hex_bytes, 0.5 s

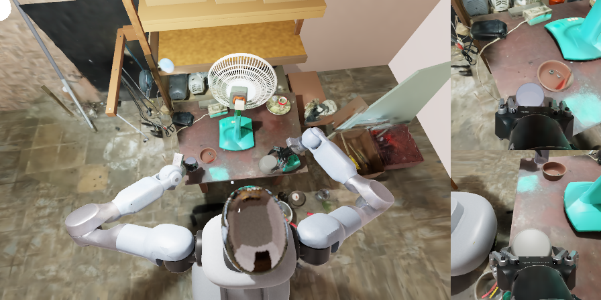R 228 1194 487, -56 82 -8, -15 0 99, 91. L -211 1189 487, 15 83 54, 96 0 -27, 61. Camera 1243, -2 90 43, 100 2 0

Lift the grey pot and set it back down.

7FB7F080C80080080083F7D28168387FA7FE804302
